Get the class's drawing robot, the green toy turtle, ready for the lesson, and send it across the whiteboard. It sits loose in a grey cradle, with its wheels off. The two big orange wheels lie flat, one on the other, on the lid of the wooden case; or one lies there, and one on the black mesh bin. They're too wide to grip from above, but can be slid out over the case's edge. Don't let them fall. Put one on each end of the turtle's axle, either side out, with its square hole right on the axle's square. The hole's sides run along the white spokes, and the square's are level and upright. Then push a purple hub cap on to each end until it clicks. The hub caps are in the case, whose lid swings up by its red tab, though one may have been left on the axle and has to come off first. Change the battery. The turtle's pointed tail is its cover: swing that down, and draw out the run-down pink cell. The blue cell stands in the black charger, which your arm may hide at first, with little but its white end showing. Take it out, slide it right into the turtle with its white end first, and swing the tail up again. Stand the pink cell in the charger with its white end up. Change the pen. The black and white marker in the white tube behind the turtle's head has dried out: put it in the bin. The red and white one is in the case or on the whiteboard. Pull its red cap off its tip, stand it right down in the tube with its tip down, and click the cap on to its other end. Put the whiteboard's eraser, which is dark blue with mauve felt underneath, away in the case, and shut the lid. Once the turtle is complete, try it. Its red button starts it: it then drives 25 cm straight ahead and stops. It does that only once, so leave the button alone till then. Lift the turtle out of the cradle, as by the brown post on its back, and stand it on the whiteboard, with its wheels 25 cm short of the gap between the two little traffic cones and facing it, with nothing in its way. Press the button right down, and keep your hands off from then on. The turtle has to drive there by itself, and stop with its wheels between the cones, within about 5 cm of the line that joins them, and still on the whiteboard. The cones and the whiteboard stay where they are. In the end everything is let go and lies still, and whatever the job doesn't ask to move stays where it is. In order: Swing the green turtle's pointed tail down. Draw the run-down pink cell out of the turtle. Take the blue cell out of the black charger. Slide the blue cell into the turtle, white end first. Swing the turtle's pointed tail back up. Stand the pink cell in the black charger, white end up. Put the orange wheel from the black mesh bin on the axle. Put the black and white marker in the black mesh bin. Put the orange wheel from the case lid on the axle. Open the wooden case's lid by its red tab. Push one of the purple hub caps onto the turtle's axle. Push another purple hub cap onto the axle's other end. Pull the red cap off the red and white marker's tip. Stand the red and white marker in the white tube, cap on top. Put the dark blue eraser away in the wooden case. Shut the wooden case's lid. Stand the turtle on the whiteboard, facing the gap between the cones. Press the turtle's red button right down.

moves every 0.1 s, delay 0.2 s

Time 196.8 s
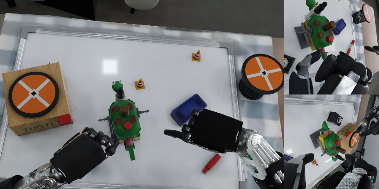C567 R529666294433571521427432498057e605677243 L494671292559569543579440489036e411679234

R476506513511495483491 L519524494504493521500e515504528
R476505512511495483495 L519524495504493521500
R476505512511496483500 L520526494504493521500
R475506512511496483500 L521528493505493522500
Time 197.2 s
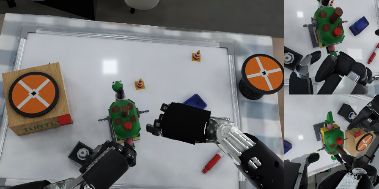C567 R521669299449581529414451485041e598673253 L499680290532579553594465495036e415680242

R475506513511495482500e476474522 L518522494504495517500
R475506513511495481500e475470521 L514516496502496512500e532532482
R479504512510497484500 L507509498501498506500e522528475
R481504509508497487500 L503505497
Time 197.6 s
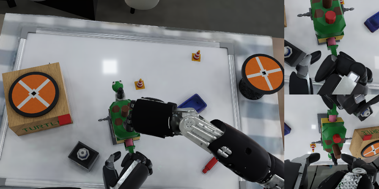C567 R510672304470587539406479474039e588665263 L506691287502580561600495504036e427687250

R490502505504498493500
R497500501e499491502 Le503504495
Re503493501 Le503504495
hold
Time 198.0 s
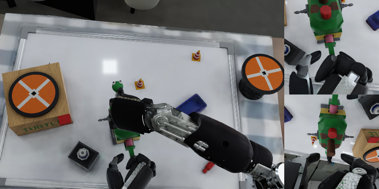C567 R503673308484587547405500469039e580659268 L508694287497579561600500506036e433693243

hold
hold
R500507504
R499513507
R498515507
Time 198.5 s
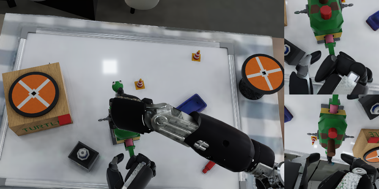C567 R504673309485587547405500469039e580657269 L508694287496579561600500506036e433694242

R497514507e498498501
R498509504e499496501
R500502502
R500500500500500500464
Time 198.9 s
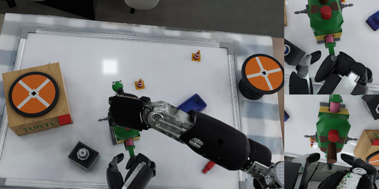C567 R503679312484587547405500469038e579658269 L508694287496579561600500506036e433694242

R500500500500500500464
R500500500500500500488
R500500500500500500488
R500500500500500500488
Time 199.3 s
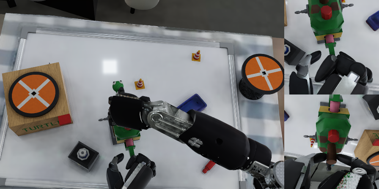C567 R503679312485587547405500469017e579657269 L508694287497579561600500506035e433694242

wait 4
L500508506
L500515512
L499511509e504506492
L499503503e505506491
L500502499499499500475
L500501500500499500475
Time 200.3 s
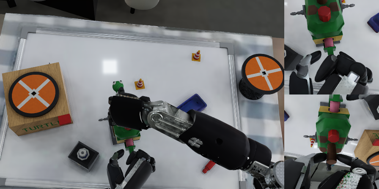C567 R503679312485587547405500469017e579657269 L508697290497578562600500505035e434695241

L499501500500499500495
hold
hold
hold
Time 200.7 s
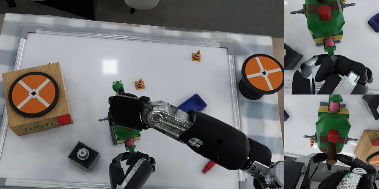C567 R503679312485587547405500469017e579657269 L508697290496579562600500506011e434696239

L500509498505500501500
L501518497511500501500
L500524499512500502500
L498527502512500504500
L496525506511500504500
L495523509510500503500
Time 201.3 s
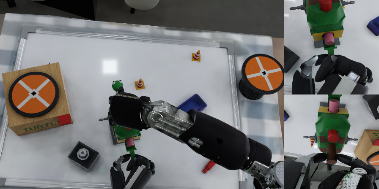C567 R503679312485587547405500469017e579657269 L508702290496566575600498507011e433696238

L496514506506500503525e497495509
L497507502500500502525e497495508
L500500501500501500512
hold
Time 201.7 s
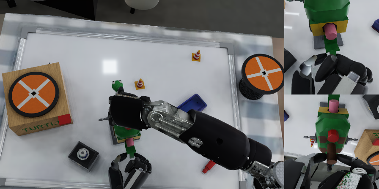C567 R503679312484587547405500469017e579657269 L507709292495557582600500507021e432695239

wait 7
L500491493500499497500
L500482486500499494500
L499481491499499489500
L497482499498499484500
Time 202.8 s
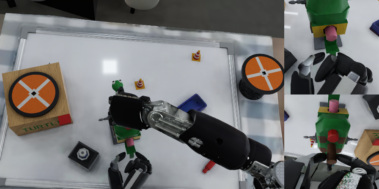C567 R503679312485587547405500469017e579657269 L507706290497557582600496507026e431694239

L496483502498498483500
L496486502498498483500
L497489502498499483500
L496491502498498483500
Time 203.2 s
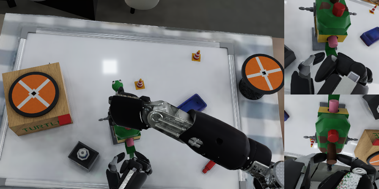C567 R503679312485587547405500469017e579657269 L506698290509559580596474509026e430694237

L496493502497498483500
L497495502497499483500
L497498502498498483500
L497501502498498483500
